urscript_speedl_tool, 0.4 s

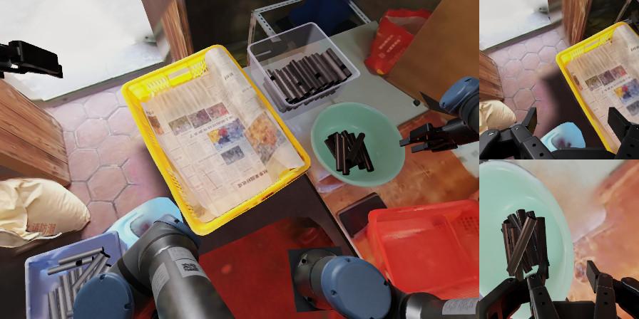R 555 638 315, -41 91 8, 89 42 -16, 54. L -338 311 281, -4 87 49, 100 2 5, 87. Camera 752, 3 92 38, 100 -3 0

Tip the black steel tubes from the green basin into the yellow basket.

speedl(in_tool([0.001, 0.000, 0.046, 0.00, 0.01, 0.00]), a=5) # right
rq_move(148) # right
speedl(in_tool([0.000, 0.000, 0.000, 0.00, 0.00, 0.00]), a=5) # left
rq_move(1) # left
